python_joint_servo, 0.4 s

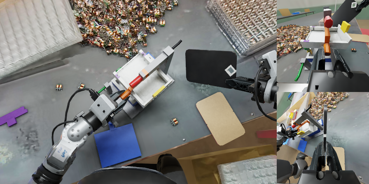R joints -34 -74 12 19 61 55 58, 306 -238 159, 43 69 -59, 47 -72 -50, 5. L joints -2 37 -16 -30 -19 22 -16, 277 45 105, 69 -68 -26, -72 -69 -10, 16. Camera 107 3 718, 28 0 -96, 2 -100 0
right.servo_j([-0.600, -1.286, 0.208, 0.340, 1.069, 0.952, 1.021])
right.gripper.move(0.005)
left.servo_j([-0.042, 0.652, -0.283, -0.519, -0.329, 0.379, -0.275])
left.gripper.move(0.016)

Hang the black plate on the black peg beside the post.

right.servo_j([-1.179, -1.138, 0.594, 0.332, 0.648, 1.071, 0.984])
right.gripper.move(0.000)
left.gripper.move(0.000)
